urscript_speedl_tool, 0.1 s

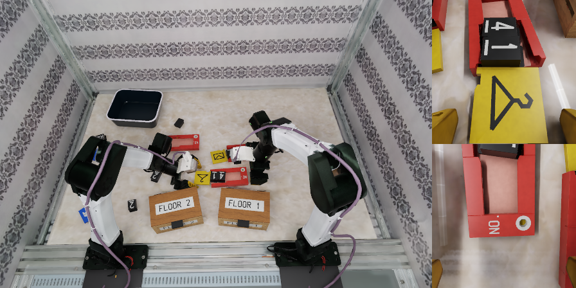R 103 827 450, -28 96 -1, -6 -1 100, 93. L -97 879 445, 83 56 -7, -9 1 -100, 77. Camera 893, -2 83 56, 100 3 0

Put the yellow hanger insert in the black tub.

speedl(in_tool([-0.001, -0.004, 0.005, 0.00, 0.00, 0.00]), a=5) # right
rq_move(0) # right
speedl(in_tool([0.000, 0.000, 0.000, 0.00, 0.00, 0.00]), a=5) # left
rq_move(47) # left
